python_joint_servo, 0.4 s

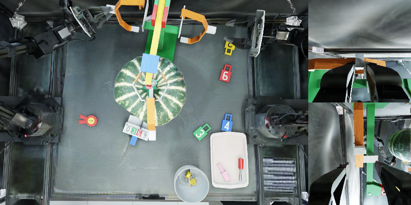R joints -90 5 45 88 73 41, 313 -259 170, 16 96 -25, -99 17 0, 44. L joints 67 16 42 -139 65 69, 379 157 177, 50 -87 2, 0 2 100, 14. Camera 0 -2 853, 9 0 -100, 1 -100 0
right.servo_j([-1.575, 0.094, 0.779, 1.539, 1.282, 0.711])
right.gripper.move(0.044)
left.servo_j([1.177, 0.271, 0.729, -2.421, 1.130, 1.203])
left.gripper.move(0.014)

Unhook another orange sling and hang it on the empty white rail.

right.gripper.move(0.045)
left.servo_j([1.125, 0.282, 0.714, -2.459, 1.108, 1.226])
left.gripper.move(0.000)
